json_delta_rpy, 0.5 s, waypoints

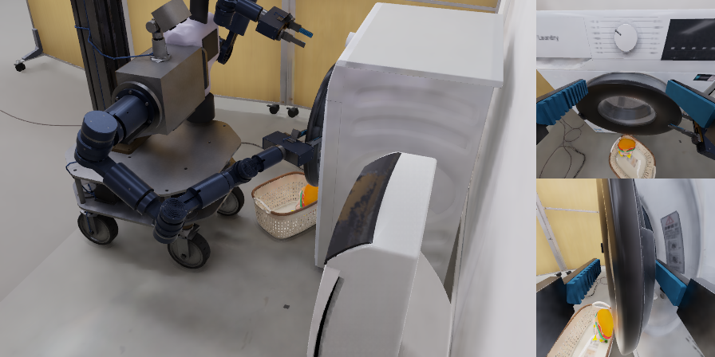R 520 57 524, 40 92 -4, 92 -40 -1, 60. L 429 252 788, 93 2 -37, 2 -100 -1, 92. Camera 917 -1474 1426, -28 78 -56, 94 34 0

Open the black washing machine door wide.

{"right": {"position": {"x": -29.9, "y": 1.6, "z": -0.7}, "rotation": {"roll": 0.6, "pitch": 0.1, "yaw": -0.2}, "grip": 0.59}, "left": {"position": {"x": 0.2, "y": 0.8, "z": 1.2}, "rotation": {"roll": 0.2, "pitch": -0.1, "yaw": 0.0}}}
